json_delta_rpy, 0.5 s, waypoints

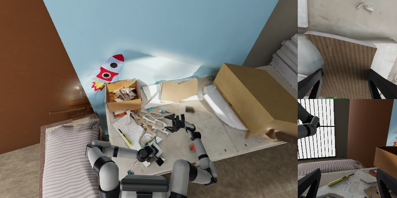R 442 -138 219, -2 97 24, 100 2 0, 77. L 259 -33 32, 2 2 -100, -72 70 0, 61. Camera -83 1 1274, 56 -1 -83, 1 -100 3

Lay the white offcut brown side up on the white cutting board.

{"right": {"position": {"x": -1.0, "y": 1.6, "z": -1.2}, "rotation": {"roll": 0.2, "pitch": 0.1, "yaw": -0.1}, "grip": 0.87}, "left": {"position": {"x": -0.9, "y": -0.3, "z": -0.7}, "rotation": {"roll": 0.0, "pitch": 0.6, "yaw": -0.2}, "grip": 0.83}}
